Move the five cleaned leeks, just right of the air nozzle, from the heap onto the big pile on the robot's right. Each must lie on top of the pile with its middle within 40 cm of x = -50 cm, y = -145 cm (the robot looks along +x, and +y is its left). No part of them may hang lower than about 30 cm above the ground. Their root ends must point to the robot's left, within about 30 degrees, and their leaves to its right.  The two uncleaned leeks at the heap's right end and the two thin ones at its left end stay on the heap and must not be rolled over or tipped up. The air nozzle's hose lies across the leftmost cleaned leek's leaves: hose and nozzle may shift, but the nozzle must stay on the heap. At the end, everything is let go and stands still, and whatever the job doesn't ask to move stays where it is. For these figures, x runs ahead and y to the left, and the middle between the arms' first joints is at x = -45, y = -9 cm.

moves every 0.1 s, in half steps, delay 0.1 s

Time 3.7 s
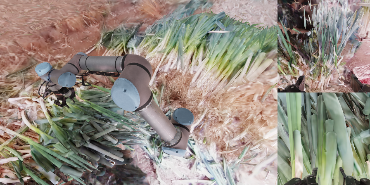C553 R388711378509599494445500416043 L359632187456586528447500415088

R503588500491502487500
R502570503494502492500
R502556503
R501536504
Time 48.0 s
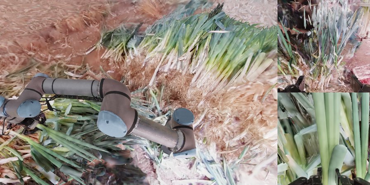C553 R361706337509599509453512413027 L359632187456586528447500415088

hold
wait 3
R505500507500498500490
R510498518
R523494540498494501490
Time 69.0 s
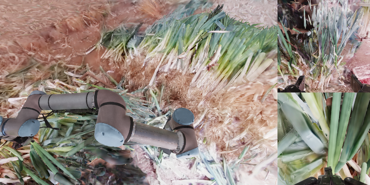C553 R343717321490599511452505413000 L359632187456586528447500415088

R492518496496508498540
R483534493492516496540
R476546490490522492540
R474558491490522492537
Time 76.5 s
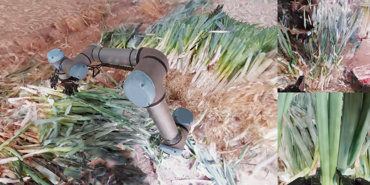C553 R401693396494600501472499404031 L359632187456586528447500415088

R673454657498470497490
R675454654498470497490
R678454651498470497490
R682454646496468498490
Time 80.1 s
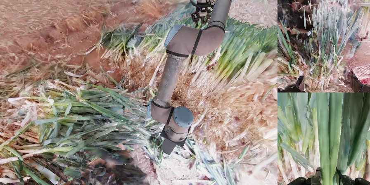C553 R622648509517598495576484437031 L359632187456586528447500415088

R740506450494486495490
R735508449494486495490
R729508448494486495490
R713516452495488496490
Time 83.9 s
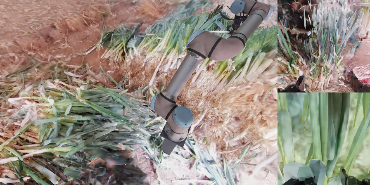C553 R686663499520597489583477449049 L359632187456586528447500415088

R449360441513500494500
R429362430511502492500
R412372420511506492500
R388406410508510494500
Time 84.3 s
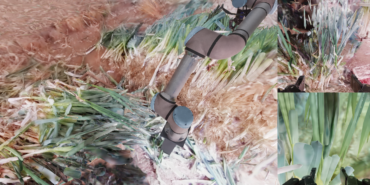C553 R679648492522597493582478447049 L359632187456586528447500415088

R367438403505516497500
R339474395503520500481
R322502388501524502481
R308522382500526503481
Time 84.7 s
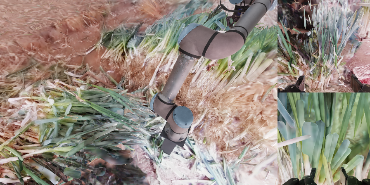C553 R663641480523597494578478441049 L359632187456586528447500415088

R301532378500526503490
R297538376497528502490
R296540374497528502500
R296542374498528504500
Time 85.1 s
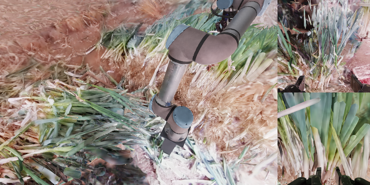C553 R639645465521597491571478433030 L359632187456586528447500415088

R296542374498528504500
R296544374498528504500
R296544374498528504500
R296544374498528504500
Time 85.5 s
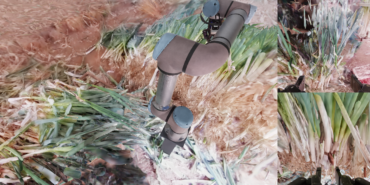C553 R618649452518598488564479426030 L359632187456586528447500415088

R296544374498528504500
R296542374498528504500
R296542374498528504500
R296542374498528504500
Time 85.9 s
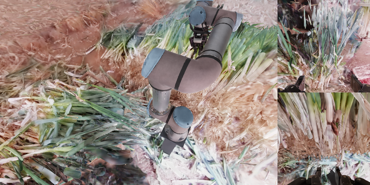C553 R590655436515598485553479418030 L359632187456586528447500415088

R296542374499528506500
R297544373499528506500
R297544373499530506500
R298544375499530506500
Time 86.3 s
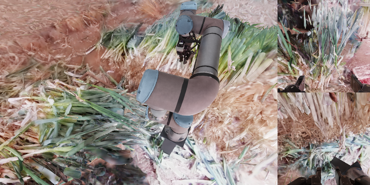C553 R568659423511598483545480413030 L359632187456586528447500415088

R298542375498530504500
R299542372498528504500
R299542372498528504500
R299542372501528504500
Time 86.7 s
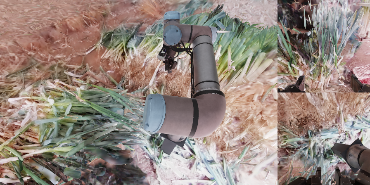C553 R544664408507598482534480408030 L359632187456586528447500415088

R299542372501528504500
R299542372501528504500
R299542372501528504500
R299542369499528506500
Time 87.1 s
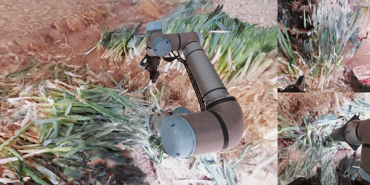C553 R516670392502598482522482404030 L359632187456586528447500415088

R299542369499528506500
R299542369499528506500
R299542369499530506500
R298542370501530504500
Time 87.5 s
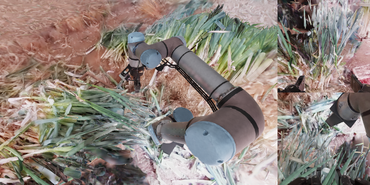C553 R492675377498598482510482402030 L359632187456586528447500415088

R298542370501530504500
R298542370501528504500
R298540370501528504500
R298540370501528504500
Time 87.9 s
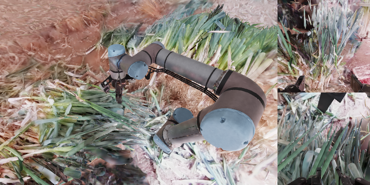C553 R467680362494598483498482402030 L359632187456586528447500415088

R297540369501528504500
R297542369501528504500
R295542370501528504500
R296542371501528504500
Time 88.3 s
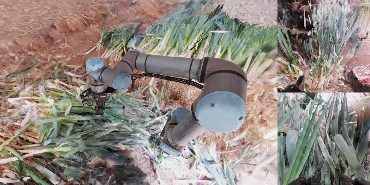C553 R443685347490598484487483402030 L359632187456586528447500415088

R296542371502528506500
R296542371503528505500
R296542371503530505500
R298542370503530505500
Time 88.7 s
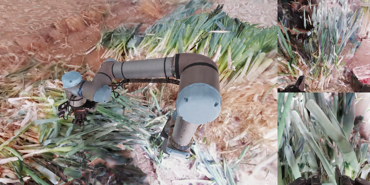C553 R418690333487598486476483404030 L359632187456586528447500415088

R299542372502530503500
R299544372502528503500
R299546372502528503500
R299550372502528503500
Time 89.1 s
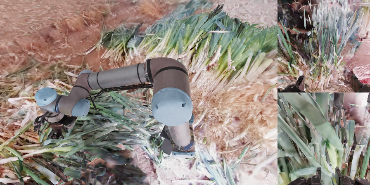C553 R397694320484598489465484408030 L359632187456586528447500415088

R300552371502526503500
R303560371502526503500
R308566371502524503500
R319568377502522503500
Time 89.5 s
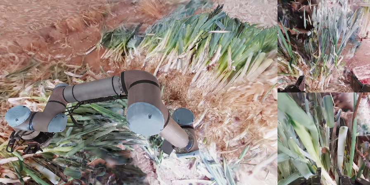C553 R369701303481598492454484413030 L359632187456586528447500415088

R334570384501520502500
R359566398501518502500
R381562412501514502500
R410550431500510500500
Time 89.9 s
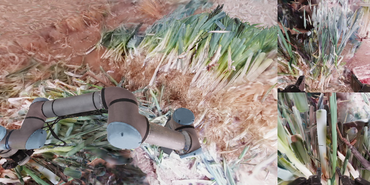C553 R349709290480598494447484417030 L359632187456586528447500415088

R432540448500508500500
R459526465
R475516478
R488508486
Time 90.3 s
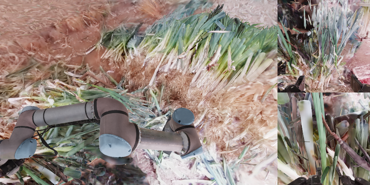C553 R342714284480598495444484418030 L359632187456586528447500415088

R494504492
R498502494
hold
hold
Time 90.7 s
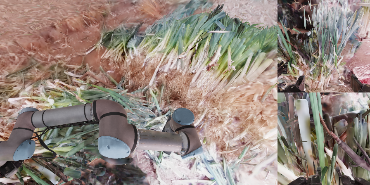C553 R341714283480598495444484419030 L359632187456586528447500415088

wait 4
R498512504
R495524506
R490556510498500497500
R484586516495500493500
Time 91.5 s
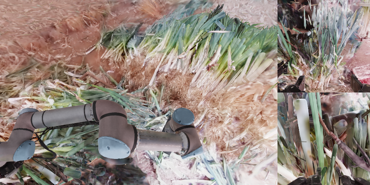C553 R341716283480598495444484418030 L359632187456586528447500415088

R483602517494500492500
R478608520494500492500
R482600513497500495500
R485592510
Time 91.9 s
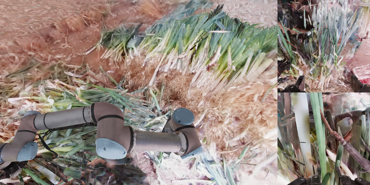C553 R339728284483598493444485419030 L359632187456586528447500415088

R489572505
R492558503
R495538503
R496524505
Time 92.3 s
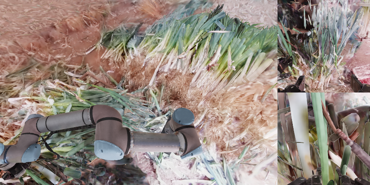C553 R338736284484598493444485419030 L359632187456586528447500415088

R498514504
R499508506
R499506506
R499504506
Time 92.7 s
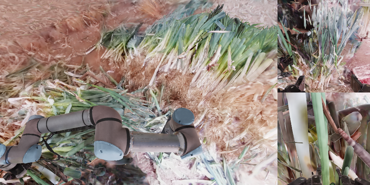C553 R338738284484598493444485419030 L359632187456586528447500415088

R499502506
R500502503
hold
hold
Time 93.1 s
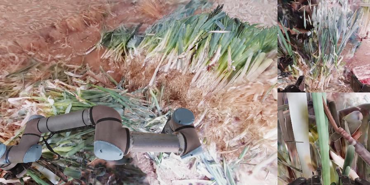C553 R337738285484598493444485419030 L359632187456586528447500415088

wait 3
R499506498499500498489
R498514497499500498489
R495514493499500498489
R494514492
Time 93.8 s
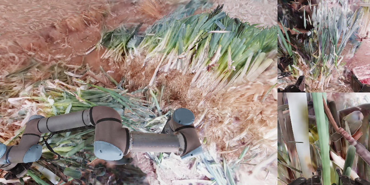C553 R337739285484598492444485419026 L359632187456586528447500415088

R495510493
R495504493
R498502494500500500482
R498500494501500502482
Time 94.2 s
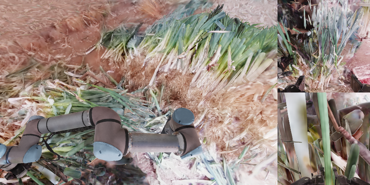C553 R337741285485598492443485419018 L359632187456586528447500415088

R499498496501500502482
R501498494
R501490494501500502487
R503482493500502503488
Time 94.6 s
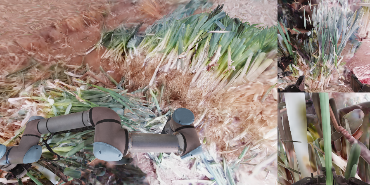C553 R337741285484598493443485419013 L359632187456586528447500415088

R504458492500506503488
R505438494502508503490
R509410496506514508490
R514390495510520510490
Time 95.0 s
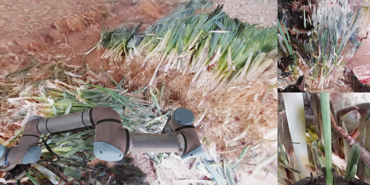C553 R337736284483598494442485420012 L359632187456586528447500415088

R522374500508520509490
R525364504509518506490
R530364511506512501490
R533370516505508497490
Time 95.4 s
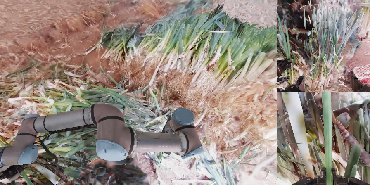C553 R339722284479598499436486425012 L359632187456586528447500415088

R529392514502504496490
R524410513
R516436509
R508458509
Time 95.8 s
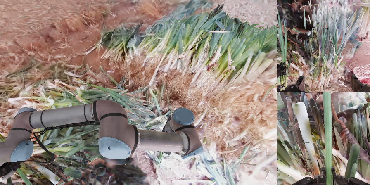C553 R343710285481598500435488425012 L359632187456586528447500415088

R505474507
R500484507
R499488506
R499490506
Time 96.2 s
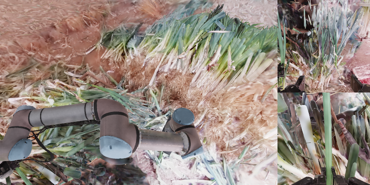C553 R344708285481598500434488426012 L359632187456586528447500415088

R499492506
R500492503
R500496503
hold
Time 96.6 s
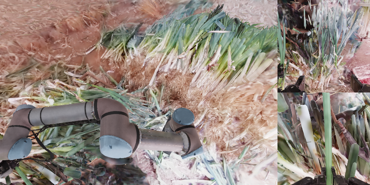C553 R343707286481598500434487426012 L359632187456586528447500415088

hold
hold
hold
R500504497
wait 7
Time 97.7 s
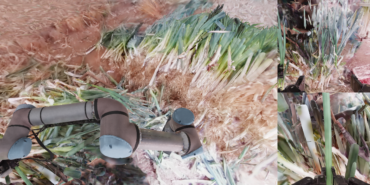C553 R343707286481598500434487426012 L359632187456586528447500415088

hold
hold
hold
hold
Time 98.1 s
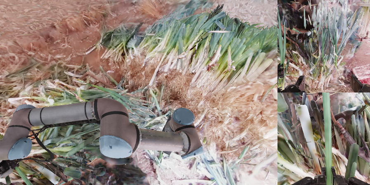C553 R343707286481598500434487426012 L359632187456586528447500415088

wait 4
R493496507
R488492514498500501490
R472484529496500505490
R459478546494498509490
R445470565491498511490
R434462577489498515490
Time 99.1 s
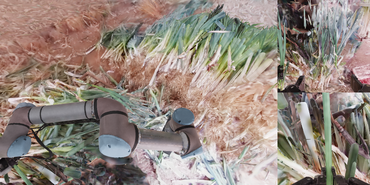C553 R341705288480598499435486426012 L359632187456586528447500415088

R434458595489496515490
R439454608488496514490
R455452624490496510490
R471450637492494506490
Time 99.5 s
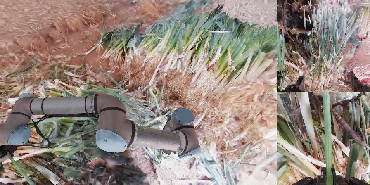C553 R334701298474596494437478425012 L359632187456586528447500415088

R495450650496494501490
R512446657498494497490
R522446648499494496490
R527456637500496493490
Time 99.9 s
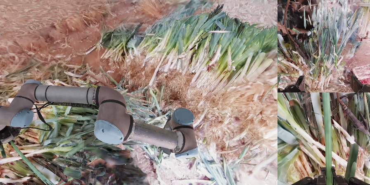C553 R332694318474596491439476424012 L359632187456586528447500415088

R524466608500496493490
R521472586
R514480556
R508484536
